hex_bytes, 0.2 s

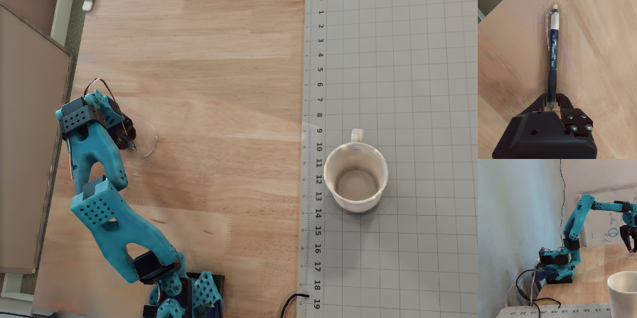R -355 720 256, -2 100 4, 66 -2 75, 11. Camera 742, -22 94 27, 97 23 0

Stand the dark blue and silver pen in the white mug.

75C89865A76290E6FDFFF
